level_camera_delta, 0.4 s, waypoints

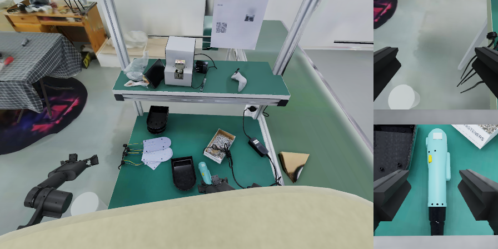R 103 793 308, -16 79 60, 97 0 25, 56. L -483 763 412, -11 67 74, 99 2 14, 78. Base. Head -8 51. Camera 878, 0 78 63, 100 0 0

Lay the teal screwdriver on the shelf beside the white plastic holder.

R503525506500500500502 L500500500500500500500 B500500500
